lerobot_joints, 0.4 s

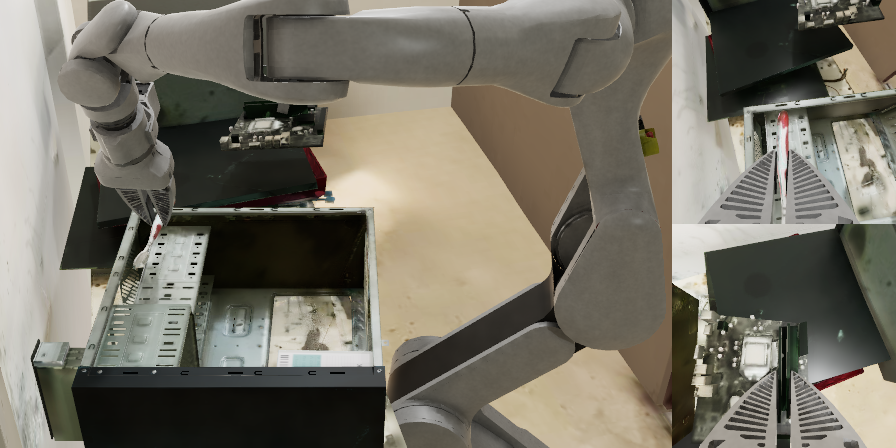R joints 72 -71 -155 -113 140 -48 -38, 328 -319 224, 23 6 -97, 9 -99 -4, 14. L joints -34 38 117 -82 -53 28 -55, 437 79 226, 1 -40 -92, -100 -5 1, 13. Base. Camera -9 1151 978, 13 -82 -56, -99 -16 0
{"right_j1.pos": 72.1, "right_j2.pos": -70.8, "right_j3.pos": -154.6, "right_j4.pos": -112.9, "right_j5.pos": 140.0, "right_j6.pos": -48.3, "right_j7.pos": -37.7, "right_grip.pos": 12, "left_j1.pos": -34.4, "left_j2.pos": 38.2, "left_j3.pos": 117.4, "left_j4.pos": -81.8, "left_j5.pos": -53.3, "left_j6.pos": 28.4, "left_j7.pos": -55.0, "left_grip.pos": 11, "forward.pos": 0.0, "left.pos": 0.0, "turn_left.pos": 0.0}

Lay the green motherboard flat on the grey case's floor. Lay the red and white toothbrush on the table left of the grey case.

{"right_j1.pos": 71.9, "right_j2.pos": -70.4, "right_j3.pos": -153.3, "right_j4.pos": -114.0, "right_j5.pos": 138.2, "right_j6.pos": -48.8, "right_j7.pos": -35.7, "right_grip.pos": 0, "left_j1.pos": -35.4, "left_j2.pos": 39.2, "left_j3.pos": 118.6, "left_j4.pos": -82.5, "left_j5.pos": -50.7, "left_j6.pos": 27.0, "left_j7.pos": -57.3, "left_grip.pos": 0, "forward.pos": 0.0, "left.pos": 0.0, "turn_left.pos": 0.0}
